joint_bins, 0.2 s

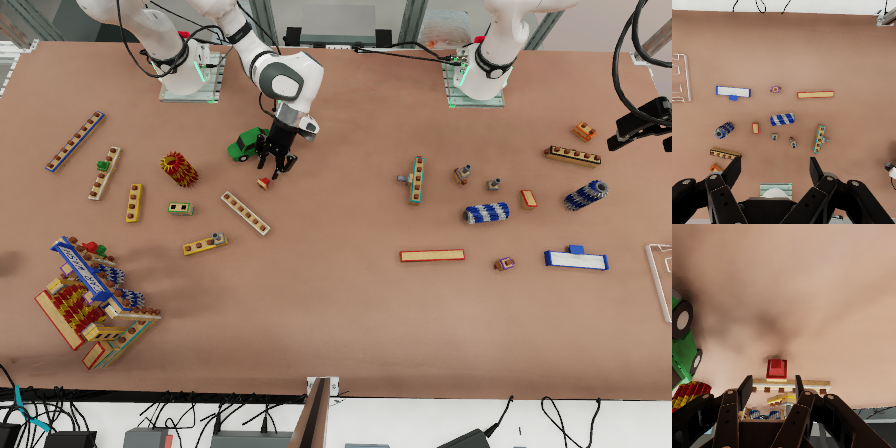R joints 46 27 13 -129 -68 123 -29, 369 -195 50, 56 -43 -71, 60 80 -1, 57. L joints 3 7 -5 -78 -1 79 -3, 556 498 503, -7 -2 -100, 0 -100 2, 88. Camera 839 24 935, -32 0 -95, -1 100 0

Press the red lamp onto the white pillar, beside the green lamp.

128 129 127 128 128 129 128 166 128 128 128 128 128 128 128 254
